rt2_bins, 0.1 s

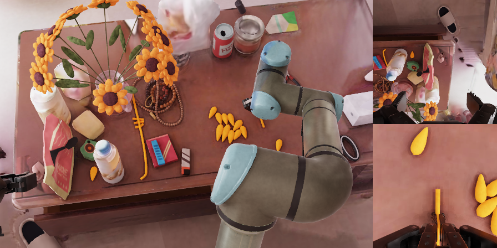R 660 -352 17, -1 0 -100, -9 100 0, 5. L 371 289 420, 49 1 -87, 3 100 2, 88. Camera -2 -27 1297, 45 -6 -89, -14 -99 0

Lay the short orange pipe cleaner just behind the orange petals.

0 128 128 130 128 128 128 255 128 128 128 128 128 128 0
